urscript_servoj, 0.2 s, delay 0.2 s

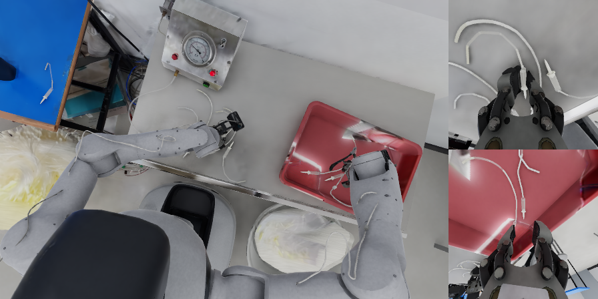R joints 56 -43 -97 -83 81 37 31, 372 -564 127, -2 -19 -98, -83 -54 12, 36. L joints 29 -86 -11 -75 37 21 -67, 404 -85 11, 21 -21 -95, -72 -69 0, 9. Camera 289 -120 1092, 6 1 -100, 25 -97 0
servoj([0.9823, -0.7568, -1.6911, -1.4443, 1.4153, 0.6529, 0.5394]) # right
rq_move(179) # right
servoj([0.5142, -1.5003, -0.1875, -1.3044, 0.6400, 0.3624, -1.1654]) # left
rq_move(236) # left

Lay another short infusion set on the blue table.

rq_move(178) # right
servoj([0.5049, -1.4950, -0.1916, -1.3220, 0.6363, 0.3702, -1.1812]) # left
rq_move(255) # left
